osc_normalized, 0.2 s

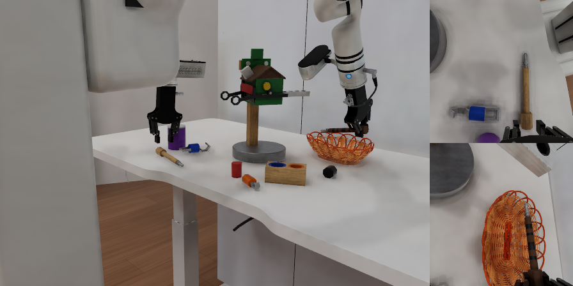R 555 -200 88, 50 2 -87, 87 -6 50, 20. L 262 201 52, -5 5 -100, -97 24 6, 32. Camera -362 -607 282, 69 68 -24, 70 -71 0

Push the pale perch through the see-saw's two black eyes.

[0.007, -0.005, -0.065, -0.003, 0.002, 0.027, 1.00, -0.033, 0.008, -0.041, -0.017, -0.083, 0.004, -0.04]
